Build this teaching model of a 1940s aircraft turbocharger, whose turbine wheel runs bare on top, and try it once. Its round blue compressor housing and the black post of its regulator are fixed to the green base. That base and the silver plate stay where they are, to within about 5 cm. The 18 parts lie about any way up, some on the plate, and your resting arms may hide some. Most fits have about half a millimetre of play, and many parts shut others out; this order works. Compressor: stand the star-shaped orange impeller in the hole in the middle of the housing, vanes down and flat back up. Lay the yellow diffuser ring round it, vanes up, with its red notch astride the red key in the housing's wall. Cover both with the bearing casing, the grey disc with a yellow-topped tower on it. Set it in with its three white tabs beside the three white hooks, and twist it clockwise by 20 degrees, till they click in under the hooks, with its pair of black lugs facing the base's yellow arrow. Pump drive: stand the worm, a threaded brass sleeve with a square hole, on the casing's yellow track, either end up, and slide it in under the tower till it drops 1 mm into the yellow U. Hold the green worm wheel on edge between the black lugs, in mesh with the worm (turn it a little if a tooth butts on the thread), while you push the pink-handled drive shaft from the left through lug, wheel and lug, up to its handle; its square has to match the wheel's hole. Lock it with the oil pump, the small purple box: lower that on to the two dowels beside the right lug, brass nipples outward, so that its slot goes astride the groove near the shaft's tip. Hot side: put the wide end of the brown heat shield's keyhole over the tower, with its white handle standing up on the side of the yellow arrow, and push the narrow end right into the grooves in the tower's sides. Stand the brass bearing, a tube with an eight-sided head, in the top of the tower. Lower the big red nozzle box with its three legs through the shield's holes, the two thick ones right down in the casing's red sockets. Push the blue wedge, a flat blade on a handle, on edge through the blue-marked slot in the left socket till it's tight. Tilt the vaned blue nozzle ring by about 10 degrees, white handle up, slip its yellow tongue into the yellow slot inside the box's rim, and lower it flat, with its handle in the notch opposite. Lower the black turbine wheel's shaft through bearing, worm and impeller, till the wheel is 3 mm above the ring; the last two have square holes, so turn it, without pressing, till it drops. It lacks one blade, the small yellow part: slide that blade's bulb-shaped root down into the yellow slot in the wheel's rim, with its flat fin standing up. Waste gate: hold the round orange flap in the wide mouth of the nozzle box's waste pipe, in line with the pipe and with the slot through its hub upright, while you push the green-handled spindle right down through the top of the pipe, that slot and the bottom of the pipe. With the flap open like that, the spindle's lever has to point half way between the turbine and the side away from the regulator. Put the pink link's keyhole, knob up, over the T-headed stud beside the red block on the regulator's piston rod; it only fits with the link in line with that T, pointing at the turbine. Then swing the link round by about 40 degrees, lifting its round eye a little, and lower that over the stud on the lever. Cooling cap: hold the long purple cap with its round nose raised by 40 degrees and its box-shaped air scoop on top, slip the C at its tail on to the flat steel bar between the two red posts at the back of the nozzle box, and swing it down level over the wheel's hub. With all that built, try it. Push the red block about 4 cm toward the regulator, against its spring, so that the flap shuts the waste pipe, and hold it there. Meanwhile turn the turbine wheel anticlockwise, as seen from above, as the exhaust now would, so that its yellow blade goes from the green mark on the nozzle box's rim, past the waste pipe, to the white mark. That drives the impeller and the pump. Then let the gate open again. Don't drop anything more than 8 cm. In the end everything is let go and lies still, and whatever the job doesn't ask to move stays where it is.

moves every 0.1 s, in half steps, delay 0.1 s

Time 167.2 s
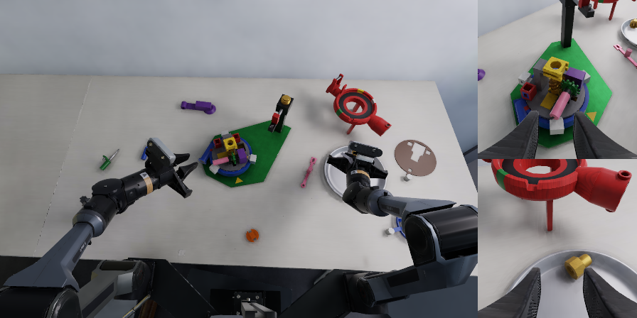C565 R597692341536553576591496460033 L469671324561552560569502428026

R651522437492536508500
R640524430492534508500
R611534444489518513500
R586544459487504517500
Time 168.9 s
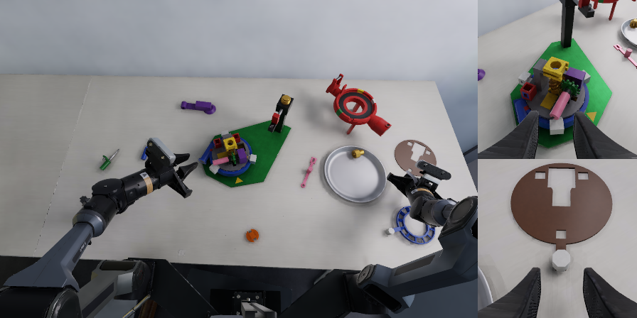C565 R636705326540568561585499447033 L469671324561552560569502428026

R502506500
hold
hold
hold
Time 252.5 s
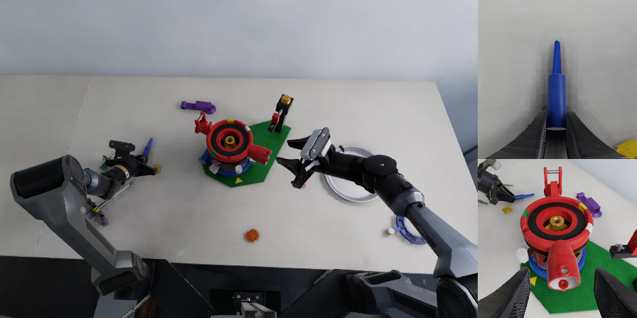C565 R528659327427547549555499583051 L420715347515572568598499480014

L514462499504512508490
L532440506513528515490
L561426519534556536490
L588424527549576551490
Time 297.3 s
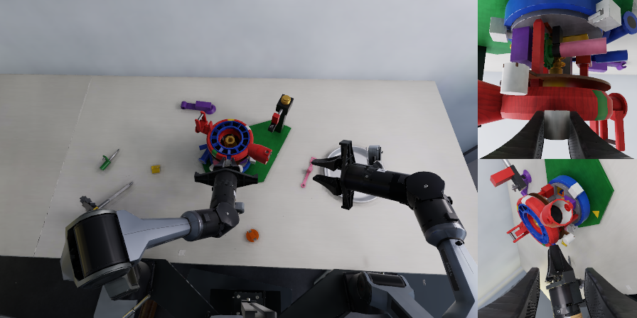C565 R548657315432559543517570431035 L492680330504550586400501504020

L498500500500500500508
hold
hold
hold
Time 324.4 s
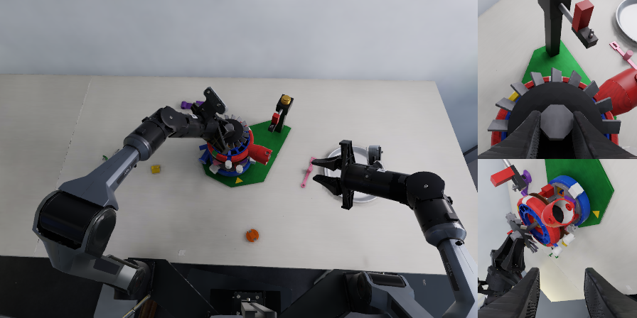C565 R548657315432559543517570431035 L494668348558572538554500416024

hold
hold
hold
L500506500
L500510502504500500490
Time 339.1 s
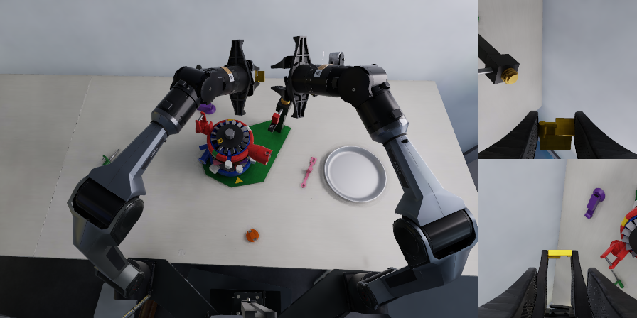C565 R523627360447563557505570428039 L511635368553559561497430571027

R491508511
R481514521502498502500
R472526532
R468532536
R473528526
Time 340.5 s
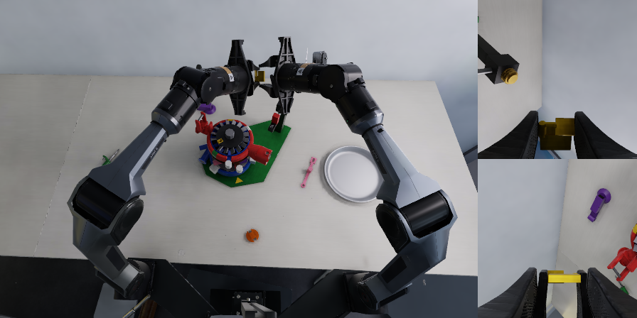C565 R516633367447563557505570428039 L511635368553559561497429571027

hold
hold
hold
hold
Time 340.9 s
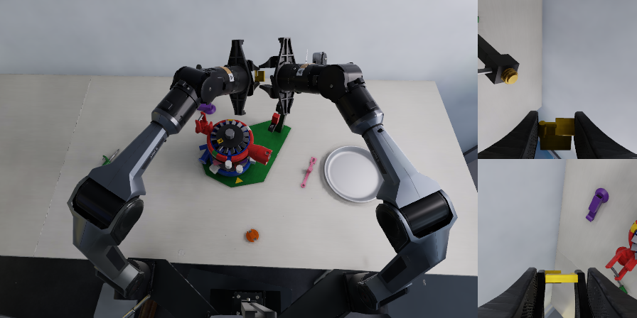C565 R516634366447563556505569428039 L511635368553559561497429571027

R500498500502500500473
R500498500502500502473
R500498500500500502487
R500500500500500500490
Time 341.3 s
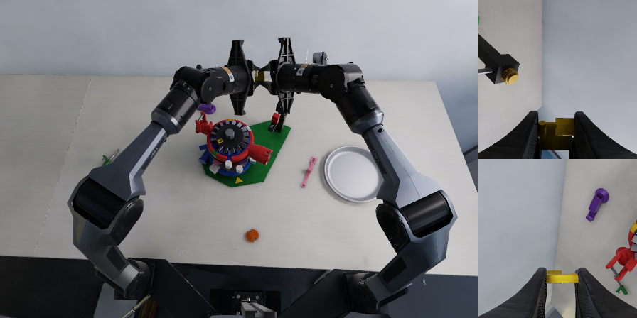C565 R516634367447563557505569428024 L511635368553559561497430571027

R500500500502500500490
R500500500502500500490
hold
hold
hold
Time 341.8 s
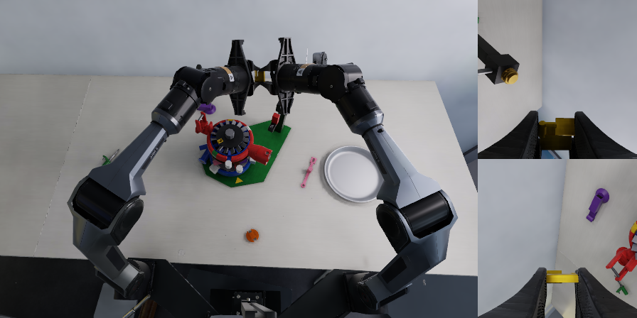C565 R516634367447563557505569428024 L511635368553559561498429571027

hold
L500500500500500498514
L500500500500500498512
L500500498500500500507
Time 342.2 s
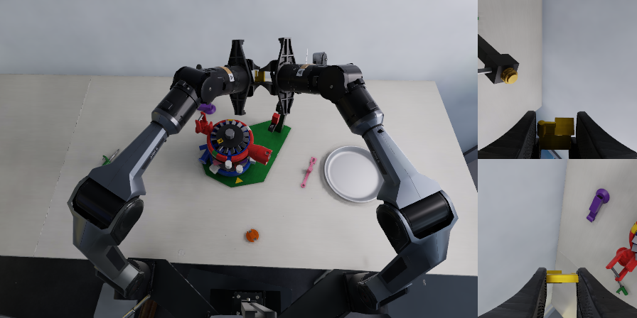C565 R517634366447563557506570428024 L512635368554558561497429571038

hold
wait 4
L494496494
L487492491
L479480475498500502500
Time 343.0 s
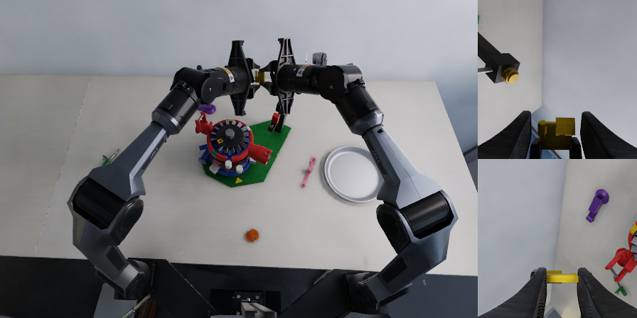C565 R516634367447563557506569428024 L511636367554559560497430571038

L468470464
L464464464
L466462472502498500500
L477474483
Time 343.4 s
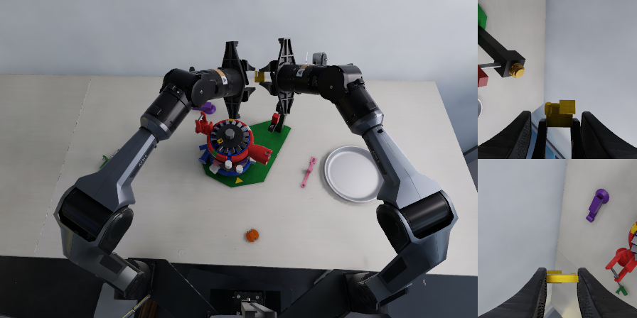C565 R516634367447563557506569428024 L507631362554559560497430571038

L486486493
L490496499
L492500500
L492498500
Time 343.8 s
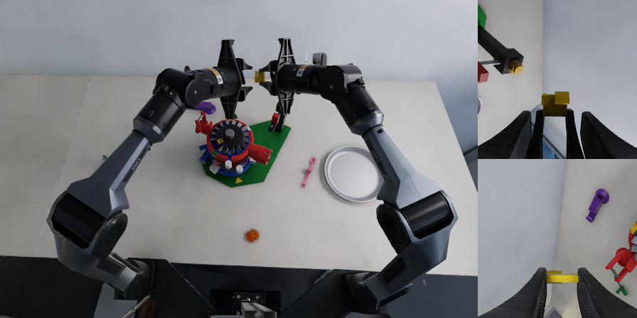C565 R516634367447563557506569428024 L506629361554559560497430571038

L492498500
L494498500
L496498500
hold
hold
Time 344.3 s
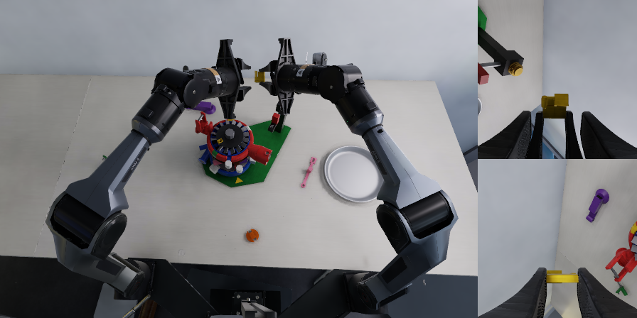C565 R516634367447563557506569428024 L505629361553559561497430571038

hold
L507486482508506498500
L514472463516512495500
L520448425530522492500
L528430390539528488500
L530432364547532485500
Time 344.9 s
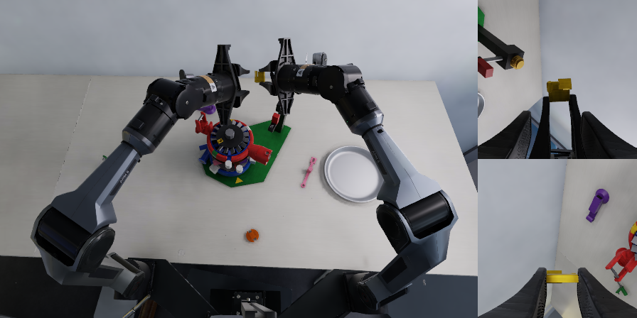C565 R516634367447563557506569428024 L505624350559551562502422562038

L528438356553532485500
R496506492505488488490 L537472370562528491500
R489512485513478475490 L546498385568524496500
R474520469525458453490 L535540404569514510500
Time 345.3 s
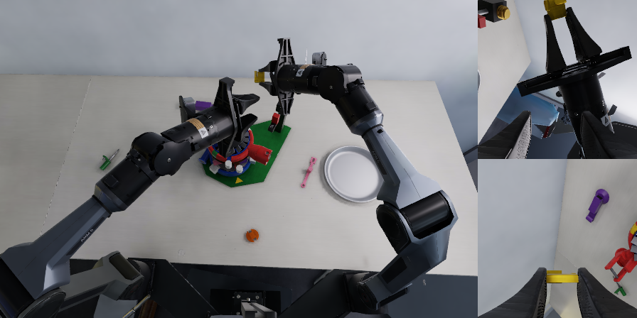C565 R516634366447563557511571431024 L511619327573528563507406534038

R464528458534442436490 L517570415569504522500
R455530448540432426490 L482596427564492538500
R453530447542430424490 L452614437561482549500
R455530446542428424490 L413628455554476565500
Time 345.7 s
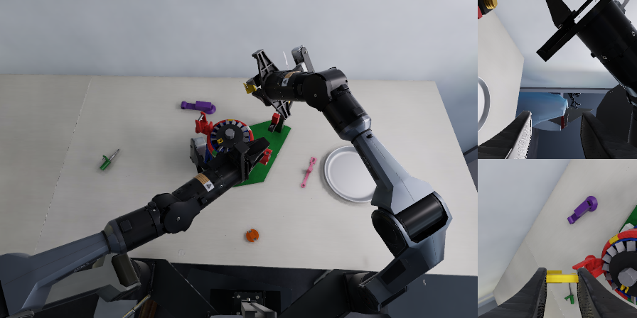C565 R507636359452569554557572459024 L511635311571518568526403498038

R457530448542428424490 L390632468548472575500
R461528448542428426490 L371624481543472584500
R461528450540428426490 L359618490537470588500
R461542456536432428490 L358600496533474588500
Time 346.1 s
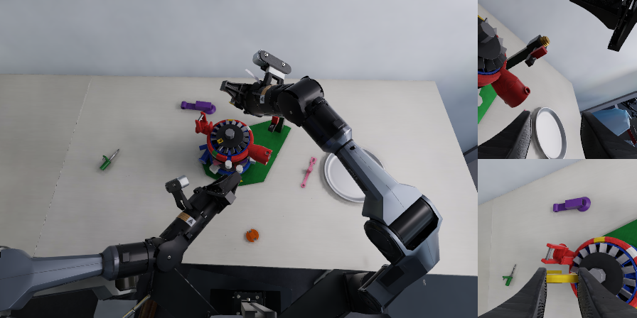C565 R498637349457573553588547506024 L492657306552526581566427482038

R460552462532436432490 L360586498529476587500
R457592476518446437490 L396564498520486563500
R453624491509454439490 L430546496510492541500
R458638500501466450490 L470526494503500518500
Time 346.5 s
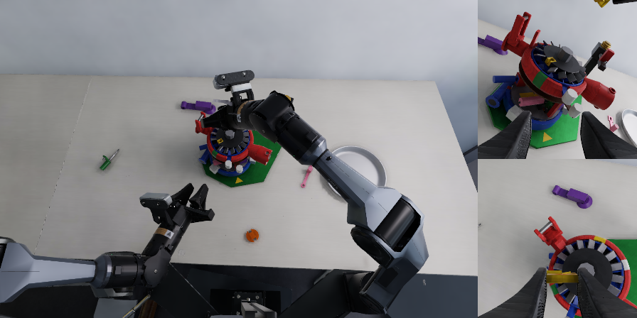C565 R488648344465579551590513541024 L473669305533532589589459481038

R464636504498474458490 L494514492498502506500
R480600501496486472490 L502506496
R490566499495494484490 L502504496
R500532500498498492490 L500504498
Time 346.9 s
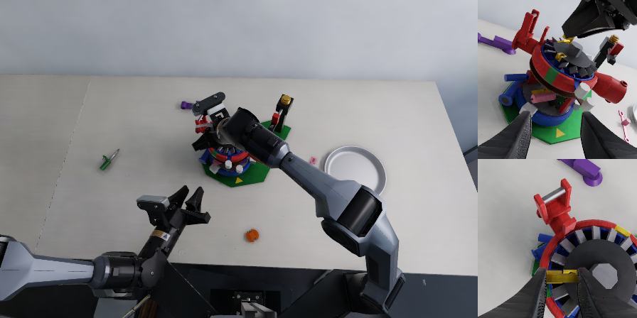C565 R483666343474585546586499551024 L472670305533533588590461480038

R502518502 L500504498
R504514502 L500504498
R504514502 L500504498
R504514502 L500504498
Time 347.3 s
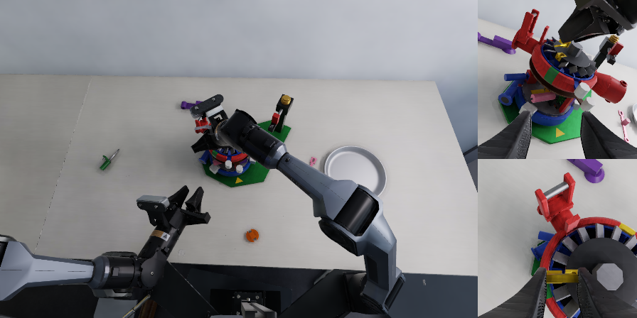C565 R483666343474585545586499551024 L472670304533533588590461480038

R504514502
R504514502
R504512500
R502508500
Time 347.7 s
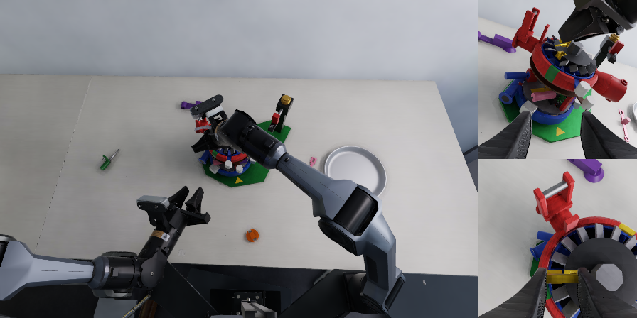C565 R483667343475585545586498551024 L472671304533533588590461481038

R502504500
hold
hold
hold
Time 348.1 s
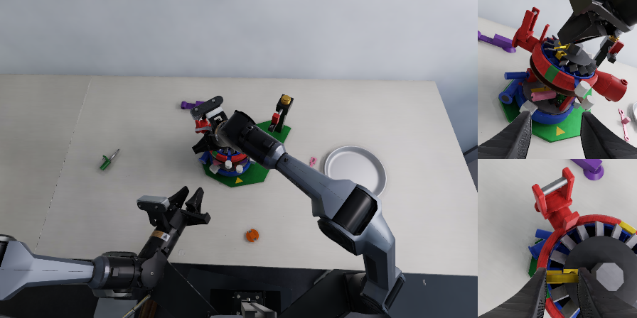C565 R484668343475586545586498551024 L472671304533533588590461480038

hold
R496502504502500506490
R494504506503500510490
R498504504502502508490
R504498500500502504490
R506498500
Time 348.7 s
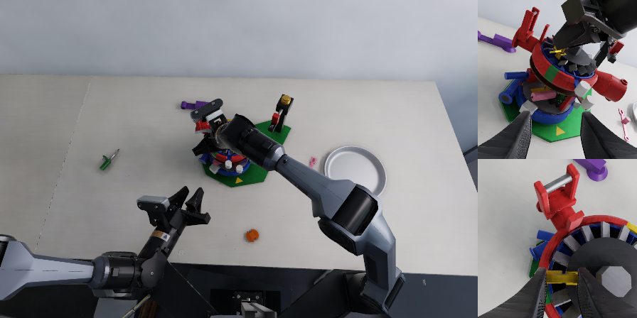C565 R483670343473585546585499552024 L472671304533533588590461480038

R504500502
R504504502
R506506500
R506506500
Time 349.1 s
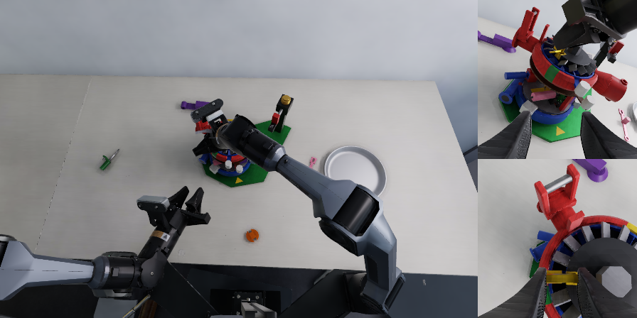C565 R483670343472584546585499553024 L472671304533533588590461480038

R506506500
R506506500
R506506498
R506506498
R506506498
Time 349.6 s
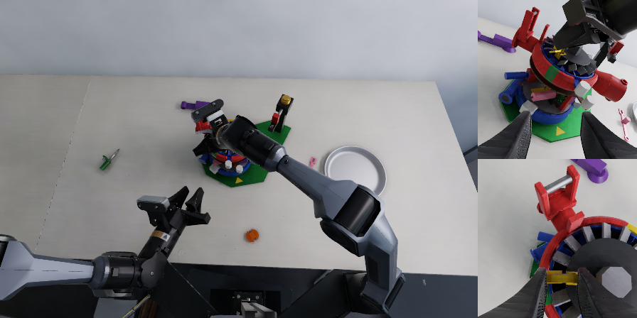C565 R483670343472584547585499552024 L472671304533533588590461480038

R506506500
R506506500
R506506500
R504506500
R504504500
R504504500
R502504500
R502504500
R502504500
R502504500
R502504500
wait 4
R502498498
R500494496
R502492496498498498490
R504488496496498496490
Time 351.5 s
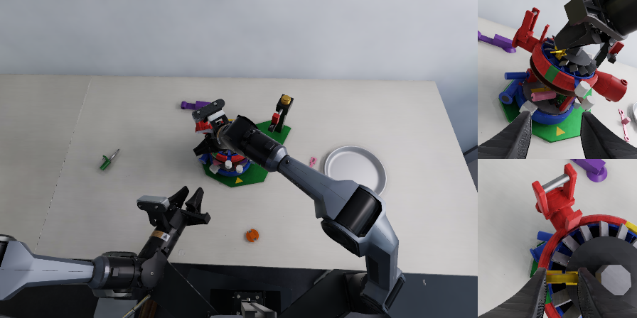C565 R483670343472584546586500551024 L472671304533533588590461480038

R500486500
R492480504502498504490
R492482504504498504490
R492482504504498504490
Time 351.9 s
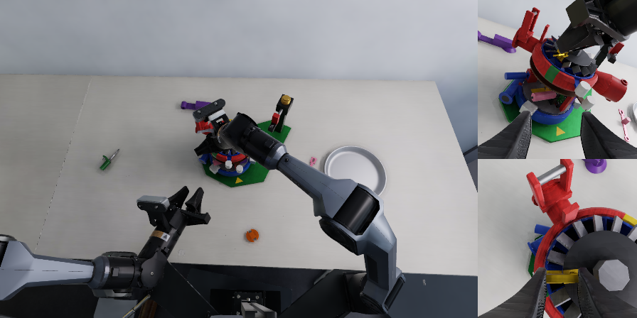C565 R484671343475586543586500551024 L472671304533533588590461480038

R492482504504498504490
R492482504504498504490
R492482504504498504490
R492482504504498504490
R492482502504498504490
R494484502504498504490
R494484502504498504490
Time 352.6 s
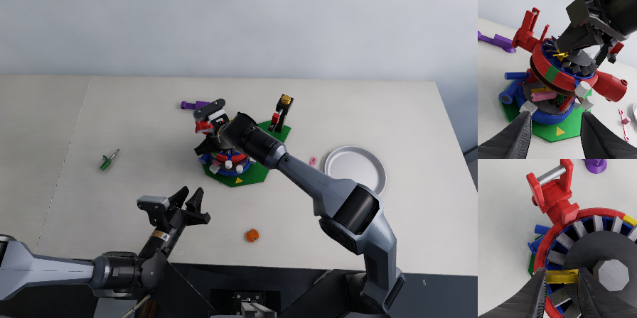C565 R484671343474587543586500551024 L472671304533533588590461480038

R494486502
R494486502
R494488502
R496490500
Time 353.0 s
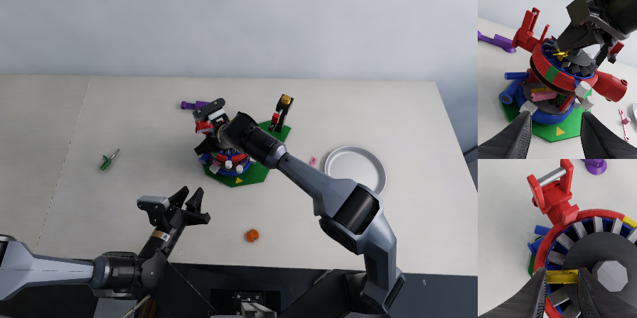C565 R484671343474586543586500552024 L472671304533533588590461480038

R496490500
R496494500
hold
hold
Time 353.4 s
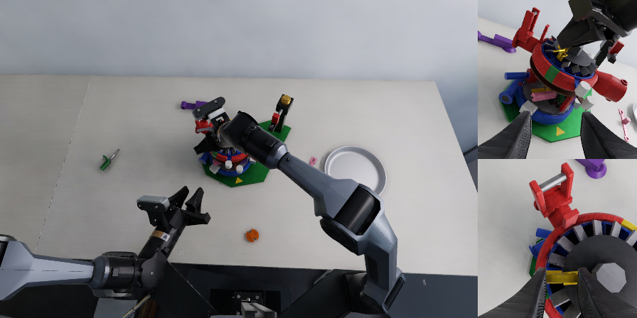C565 R484669343473585544586500552024 L472671304533533588590461480038

hold
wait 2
R498498496504488500490
R496496492506474500490
R502500494502482500490
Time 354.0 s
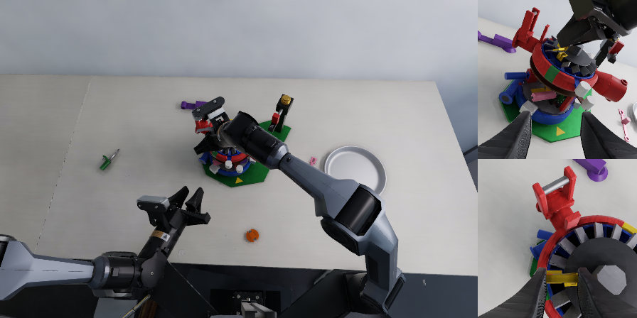C565 R483668343470584545582499557024 L472671304533533588590461480038

R508506498498496500490
R510510499
R508510502
R506508502
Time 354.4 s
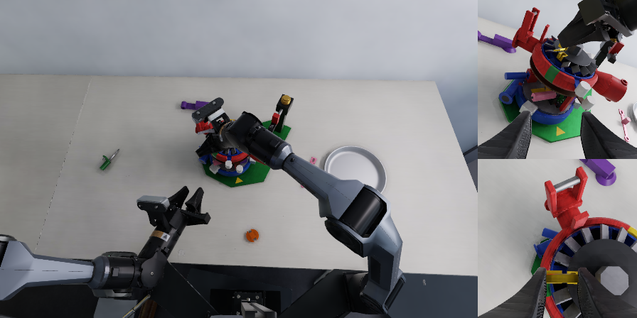C565 R483668342468584543580499560024 L472671304533533588590461480038

R506506502
R506506502
R506506502
R504504502
R504502502
hold
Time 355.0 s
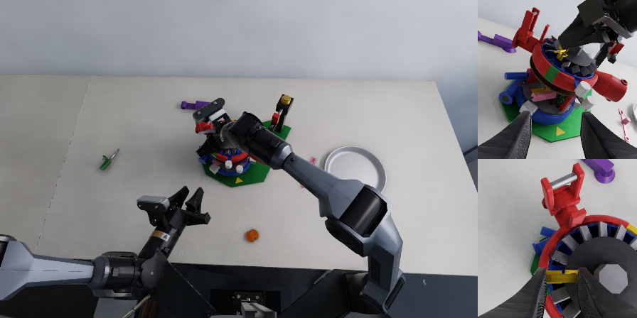C565 R484669342469585543581500559024 L472671304533533588590461480038

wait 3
R500502500
R500504498500498498490
R496504500
R494506502500498500490
R496510502
R498514500
R500514500
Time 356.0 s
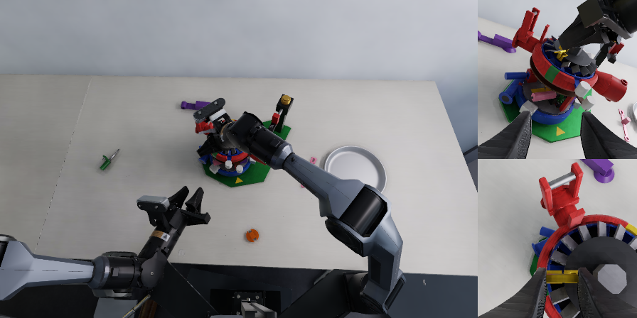C565 R484670343469584543581500559024 L472671304533533588590461480038

R500512498
R500508500
R498504500
R498504500
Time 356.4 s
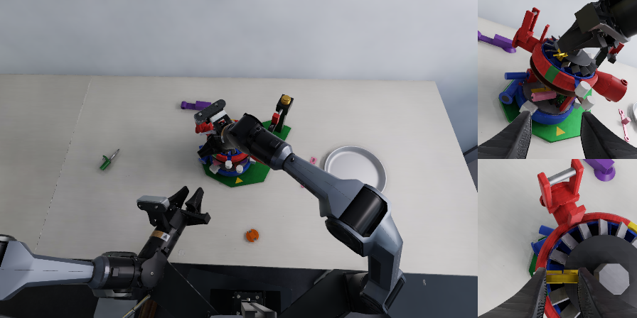C565 R484671342469585543581500559024 L472671304533533588590461480038

R498504500
hold
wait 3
R498506500500502500490
R496508502
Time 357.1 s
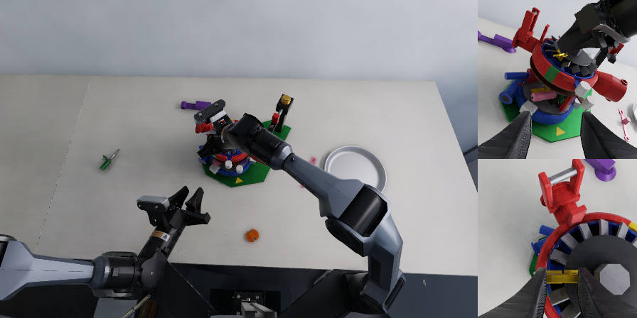C565 R484671342469585543581500559024 L472671304533533588590461480038

R498512500
R500514496
R500514496
R502514496
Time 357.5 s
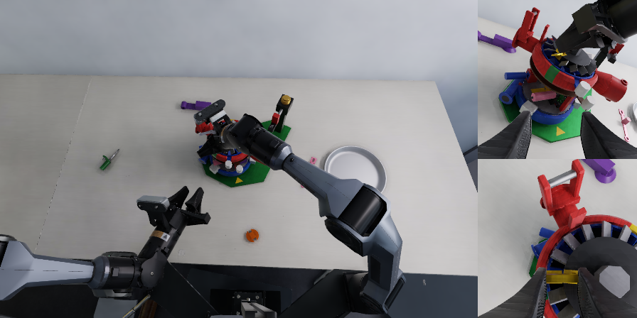C565 R484671343468584544581500559024 L472671304533533588590461480038

R502514494
R502512494
R502512494
R502514494
R502512496
R504512498
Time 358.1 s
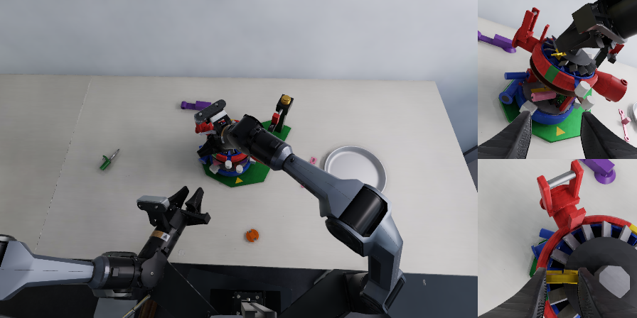C565 R484671343468584544581501558024 L472671304533533588590461480038

R504512496
R504510496
R504510498
R504510498
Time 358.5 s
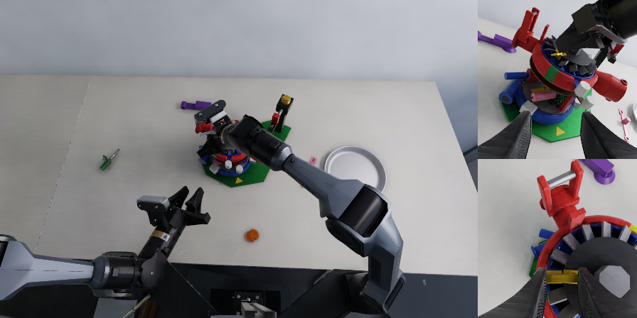C565 R484671343468584544581500558024 L472671304533533588590461480038

R504510498
R504510498
R504508498
R502508498
R502508498
R502508498
R502508498
R502506498
R502506498
R502506498
R502506498
R500504500
R500504498
R500504498
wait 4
R504504500498510496490
R506506502494520494490
R498506502498514496490
R490498505502502502490
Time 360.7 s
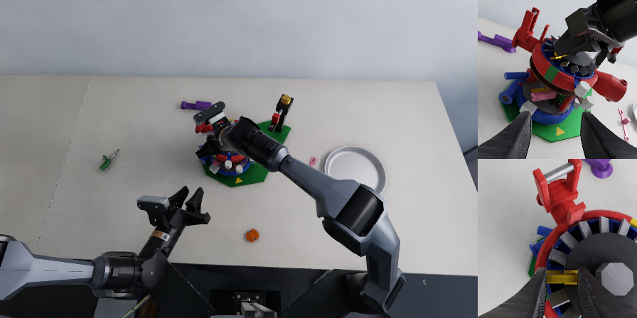C565 R484673343472585545584499553024 L472671304533533588590461481038

R494498502
R496500502500498502490
hold
hold
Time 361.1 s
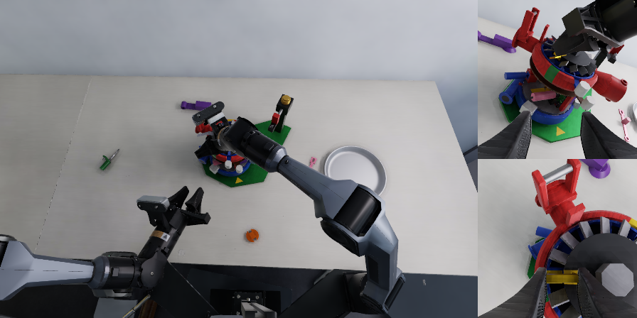C565 R483673343472585545584499554024 L472671304533533588590461481038

hold
hold
R498500500500500500514
R498500500500502500512
R498496500500502502507
